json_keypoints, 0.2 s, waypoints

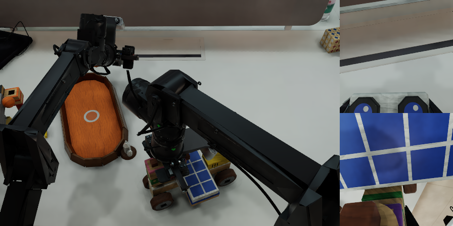R 294 25 111, -7 9 -99, -93 -37 3, 31. L 678 165 94, 74 -15 -66, -20 -98 0, 70. Camera -1 3 698, 61 1 -79, 0 -100 -2
{"right": {"points": [302.4, 13.6, 230.4, 317.7, 34.3, 110.4, 270.3, 15.3, 112.0]}, "left": {"points": [588.7, 183.7, 173.1, 668.6, 121.5, 94.6, 686.5, 209.4, 94.4]}}

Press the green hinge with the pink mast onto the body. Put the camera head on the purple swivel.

{"right": {"points": [302.6, 12.1, 226.3, 314.2, 31.9, 107.0, 278.8, 17.5, 107.3]}, "left": {"points": [588.8, 183.7, 173.3, 669.9, 127.7, 94.7, 685.3, 203.2, 94.5]}}
